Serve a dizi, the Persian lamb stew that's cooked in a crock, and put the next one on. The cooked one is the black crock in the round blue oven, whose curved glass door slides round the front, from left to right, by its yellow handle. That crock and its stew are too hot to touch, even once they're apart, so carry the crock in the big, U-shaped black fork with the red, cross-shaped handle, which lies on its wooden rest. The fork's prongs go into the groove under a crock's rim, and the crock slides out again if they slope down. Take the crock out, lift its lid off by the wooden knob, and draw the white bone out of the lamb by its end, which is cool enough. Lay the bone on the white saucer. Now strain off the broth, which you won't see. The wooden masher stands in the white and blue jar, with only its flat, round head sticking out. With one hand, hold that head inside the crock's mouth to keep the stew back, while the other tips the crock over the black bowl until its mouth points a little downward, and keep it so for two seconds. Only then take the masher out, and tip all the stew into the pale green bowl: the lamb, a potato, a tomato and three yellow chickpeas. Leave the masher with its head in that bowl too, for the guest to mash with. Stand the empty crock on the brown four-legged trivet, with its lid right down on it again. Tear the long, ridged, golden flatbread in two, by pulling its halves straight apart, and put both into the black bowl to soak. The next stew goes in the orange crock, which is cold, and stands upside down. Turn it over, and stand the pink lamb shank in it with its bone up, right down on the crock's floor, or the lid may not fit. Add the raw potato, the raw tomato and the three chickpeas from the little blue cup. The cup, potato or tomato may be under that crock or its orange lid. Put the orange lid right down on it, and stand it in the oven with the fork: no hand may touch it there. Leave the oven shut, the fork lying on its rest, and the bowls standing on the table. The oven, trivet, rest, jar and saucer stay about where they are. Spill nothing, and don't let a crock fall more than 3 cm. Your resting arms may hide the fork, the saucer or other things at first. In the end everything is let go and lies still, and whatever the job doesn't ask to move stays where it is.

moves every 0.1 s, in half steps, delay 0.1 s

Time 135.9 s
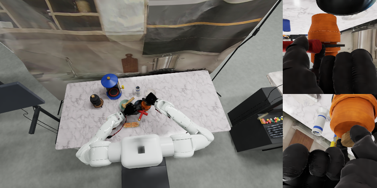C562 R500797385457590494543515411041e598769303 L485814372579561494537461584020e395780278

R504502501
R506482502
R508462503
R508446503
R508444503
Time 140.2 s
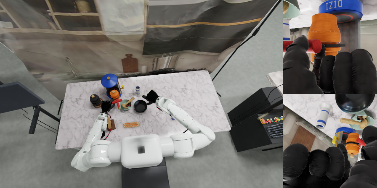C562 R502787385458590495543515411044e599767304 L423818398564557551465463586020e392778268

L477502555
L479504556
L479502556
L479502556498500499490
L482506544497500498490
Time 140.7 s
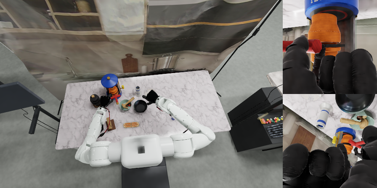C562 R502787385458590495543515411044e599767304 L419819411565557550465463586020e394780279

L486510534495498497490
L493516517
L498514506
L499510502
hold
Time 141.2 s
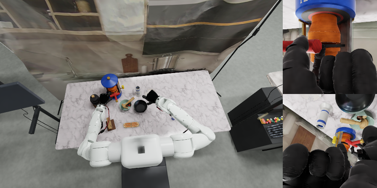C562 R502787385458590495543515411044e599767304 L417822415565557550464466587020e396780285

hold
hold
hold
hold
hold
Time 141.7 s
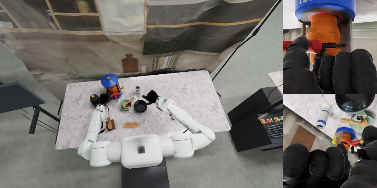C562 R502787385458590495543515411044e599767304 L417822415565557550464466587020e396780284

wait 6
L499500497
hold
L505500482
L508500467
L511502459
L511500459
L513498456
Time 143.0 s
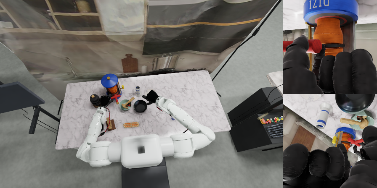C562 R502787385458590495543515411044e599767304 L420822408565557549464466587020e395780278

L515498450
L518494442
L520486439
L512472429
L503462420
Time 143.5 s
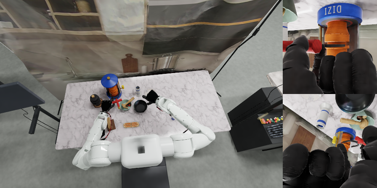C562 R502787385458590495543515411044e599767304 L424819394565557550464466587020e390775265

L475476405499504502490
L451490394
L436500388496504502490
L438502388497504501490
L439504394499504502490
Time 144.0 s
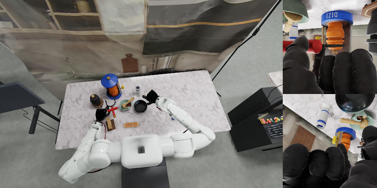C562 R502787385458590495543515411044e599767304 L415814372567556548466465588020e382762250

L442510397496504502490
L461530433
L479550464
L492534487
L496510499
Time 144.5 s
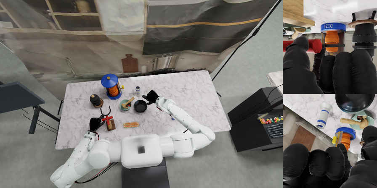C562 R502787385458590495543515411044e599767304 L405821354568558546468467589020e378752243

L499498504
L499498502
hold
hold
L500510500
L500520500
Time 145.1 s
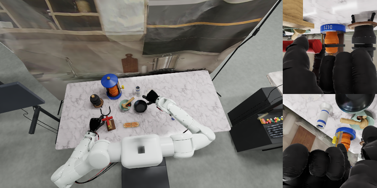C562 R502787385458590495543515411044e599767304 L405821354568558546468466589020e379753243

L499524502
L499520502
L499518502
L499518502
L499510502500500500526
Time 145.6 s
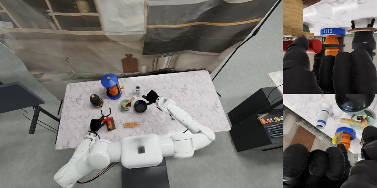C562 R502787385458590495543515411044e599767304 L405826354568557546468466589020e380756244

L496506499500498500526
L497502501500500500518
L497504501
L491478496
L485454490
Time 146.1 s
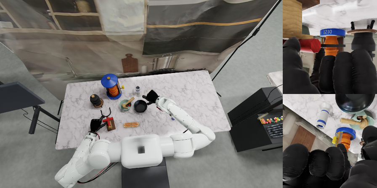C562 R502787385458590495543515411044e599767304 L404825354568557546468467589039e380755244

L483442489
L485446487
L491468492
L496490495
hold
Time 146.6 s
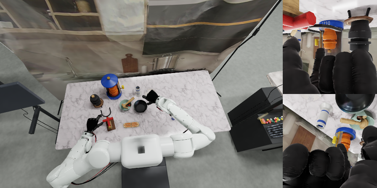C562 R502787385458590495543515411044e599767304 L402815352568557546468466589039e376746242

hold
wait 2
R491520484499506497500 L516486508499496502500
R481540470497510493500 L535472516498496503500
R466564448494510491506 L565476544493490507505
R463572444495514489506 L581490569488482511505
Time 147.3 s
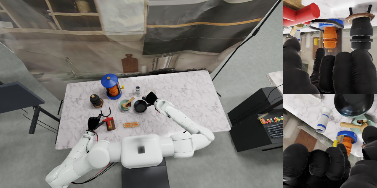C562 R500794382462592498536513408046e596770303 L407813356562562547465468588041e377748244

R461578437493514488506 L597488588488480511507
R459576436493512488500 L599486596488480511506
R459576436493514488506 L595484606488478511508
R459578436493514488505 L592482611488476511505
R461578437493514488506 L587480617487476513507
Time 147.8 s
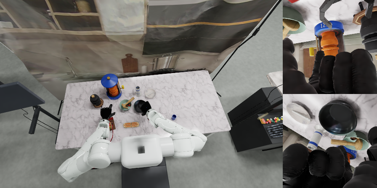C562 R492812368473596500523507403055e586780298 L427814379542577548450476583052e385766260

R462580438493514488500 L585484621484476513506
R462580438493514488505 L581484623484474513508
R462580438495514487500 L579486622484474516506e623550661
R465570445493512488505 L570486625483472518509e643528655
R470560451494510491500 L561494624479470517506
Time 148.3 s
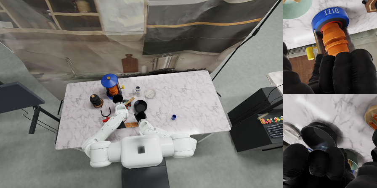C562 R483830355484599500510501400062e574788293 L444812408517589542433479571065e409780297

R485534473499506494500e470514477 L540494629478468519509
R493514486e487506484 L527492632478468521507e661422643
L502516593484478516505e623438586
L488546553490488508500e580460542
L481556504494496501500
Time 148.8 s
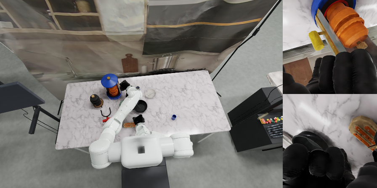C562 R482835352486599499507500400063e569790290 L448816433497595530422479559074e436774322

L487546477
L494526448503510485500
L500510430504520473500
L489502420503522471500e425566393
L482500420503520471500e435550396
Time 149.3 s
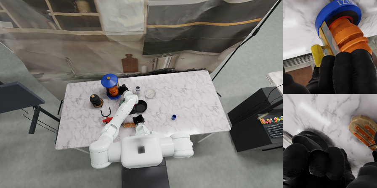C562 R482834352486599500507501400063e568790290 L447821421514594530427489567074e428781311

L472498423495508475500
L463494426487502484500
L458492438487496487500
L447492442490492490500
L439496454496484495500
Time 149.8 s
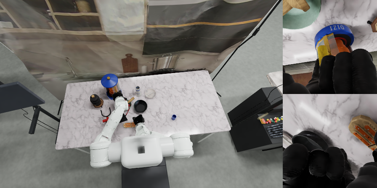C562 R482834352486599500507501400063e568790290 L437820404530593523427506568075e416787295

L434500462498478499500
L429502476500476500500
L426502488500476500500
L422502505499476502500
L421502517499478502500
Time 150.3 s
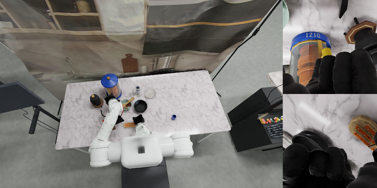C562 R482834352486599500507501400063e568790290 L420820399525592529415507553075e412787291

L425500532500488500500
L428498538e499492523
L436498541e501490527
L447498542
L470498526
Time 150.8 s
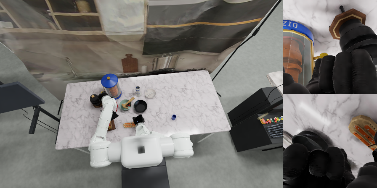C562 R482834352486599500507501400063e568790290 L405820408524592530413507549075e411785295

L488498511
hold
hold
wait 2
L498498503
L497498505
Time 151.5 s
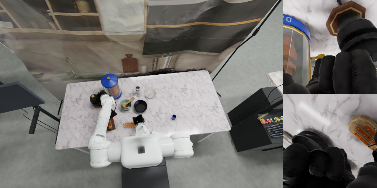C562 R482834352486599500507501400063e568790290 L403820410524592530413507548075e411784297

L496498507
L500500500
L500500500
hold
hold
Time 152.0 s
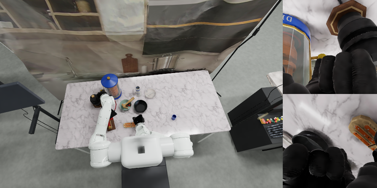C562 R482834352486599500507501400063e568790290 L403820410524592530413507548075e410784296

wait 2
L509492480500502500500
L518484459500504500500
L540478430499520502500
L558472411498534506500
L569484399497544508500
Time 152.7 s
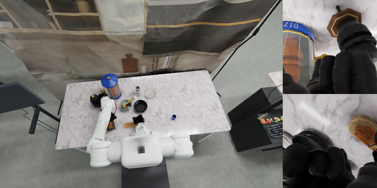C562 R482834352486599500507501400063e568790290 L410814399525593527419505558075e406784286

L576498395497548508500
L576520392497550508495
L576532392497548508495
L569544395497546508500
L570546397496544507500
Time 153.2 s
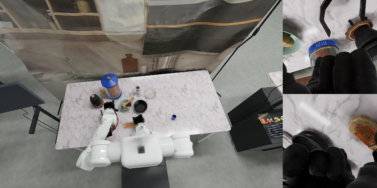C562 R482834352486599500507501400063e568790290 L428817375528595516450500587071e396780264

L564554403494540508500
L561556411496538507500
L556560417495536504500
L550562423495534504500
L539558435495526504496
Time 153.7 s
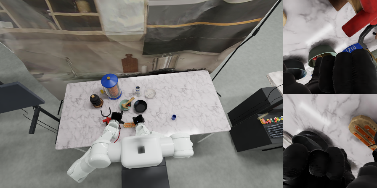C562 R482834352486599500507501400063e568790290 L442830355526596507481498598071e390772251

L533552445495520504500
L520530467496512502500
L508514484
L503502495
L502502497
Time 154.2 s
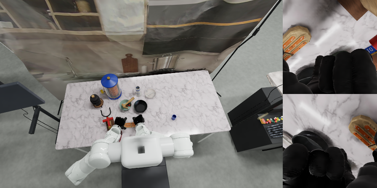C562 R482834352486599500507501400064e568791290 L446836349525597503489500599067e389770249

L502502497
L502502497
L502502497
L502502497
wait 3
R497514501 L507514500
R493528500 L512526501500504500500
R491538496497502501500 L518532502
R489538495 L517532504502504501500
R489538495 L517530504
R489538495 L517532504500504500500
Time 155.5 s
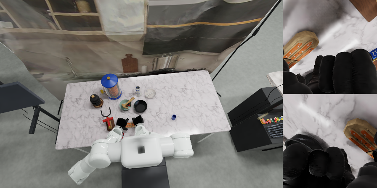C562 R479842352485599500506501400064e566791289 L450844349524597502493500600067e392773250

R495524494 L511518502
R499510494 L503506502
L501498503
hold
hold
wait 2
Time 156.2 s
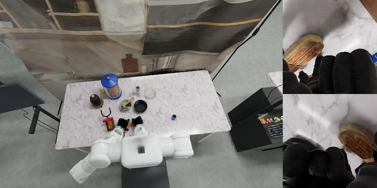C562 R478845352486599499506500400064e564792289 L451847349524597501494500600067e393775251

hold
hold
R500500500500502500460 L503498502500500500460
R499500502500502500460 L505498503500500500460
R497500501501500498462 L506498502500500500461
R496500499501500498464 L506500502500500500462
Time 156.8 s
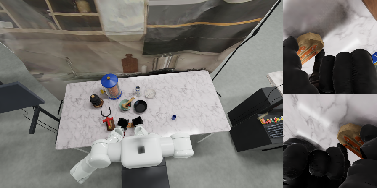C562 R478845352486599500506500400039e564792289 L451846349524597501494500600041e393775251

R497500498498500499464 L506500499500500500462
R497500498498500499464 L506500499500500500462
R497478505 L504478505
R495454514 L503454514
R493432524 L502430526
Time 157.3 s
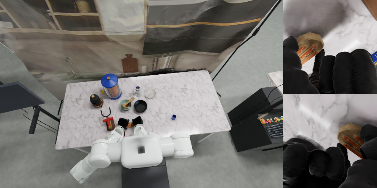C562 R478842352487599498505499400039e563792290 L451843350523597500494501600041e393775252

R494424527 L503424528
R494426527 L501426527
R493432524 L501432527
R502458516 L496458517
R509482508 L490482508
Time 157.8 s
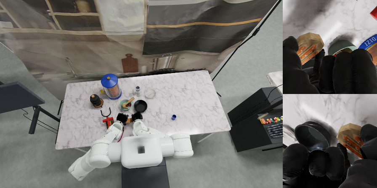C562 R478827358487599499505500400039e563791294 L451828355524597501494500600041e390774255

R515496503 L483496500
R518500502 L478500500
R524502504 L473502501
R524502504 L474502502
R518498505 L479502498
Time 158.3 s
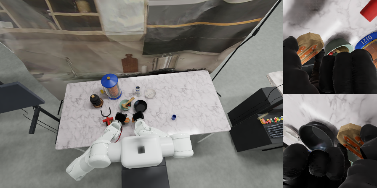C562 R481827358486599499506500400039e566791294 L448827355524597502494500600041e388772254

R518498505e513498487 L479502498
R512496503e508500488 L487502498
R506498502 L493502500
R502496504 L497502498
R502498504 L497502498
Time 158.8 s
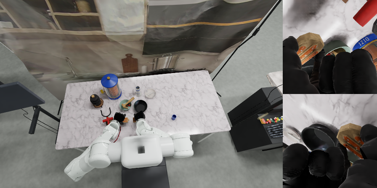C562 R484826358486599499505500400039e568790293 L445827355524597502494500600041e387770254

R502498504
R502498504
R502498504
R502498504
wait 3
R505498528501496503490
R510498553501490503490
R521498580501490503490
R520498588501490503490
R522496595502490501490
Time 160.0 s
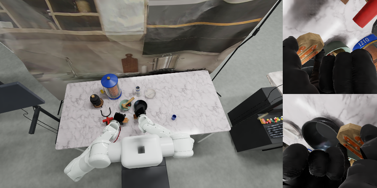C562 R486827370484599497514499401039e571788299 L445827355524597502494500600041e386770253

R521496594501488503490
R522496595501488503490
R525498595501490503490
R520514574501492503490
R517532557500494500490
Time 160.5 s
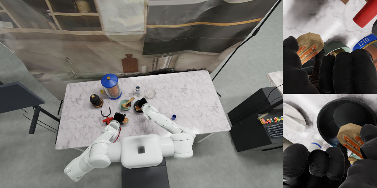C562 R490827392481598495525500403039e572785308 L445827355524597502494500600041e386770253

R508546527
R504546512
R500550500
R499554497
R501534496498500499518
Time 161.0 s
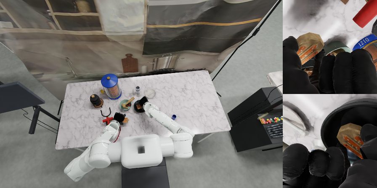C562 R491838396481598495527500404039e571785310 L445827355524597502494500600041e387770254

R502514497500500500518
R501502498500500500515e496504492 L518500520499504497490
R501502498 L536498536499506497490
R498476499 L552494555499508497490
R501450498 L560492560501510496490
